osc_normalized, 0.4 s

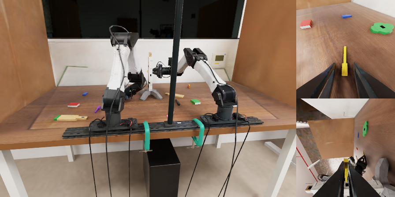R 543 28 155, -1 100 0, -5 0 -100, 9. L 377 253 16, 41 73 -55, 87 -49 0, 42. Camera -597 174 378, 93 -11 -36, -12 -99 0

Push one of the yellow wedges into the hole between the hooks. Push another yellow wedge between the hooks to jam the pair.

[0.000, 0.000, 0.000, 0.000, 0.000, 0.000, 1.00, -0.004, 0.000, -0.004, 0.004, 0.011, -0.006, 0.17]
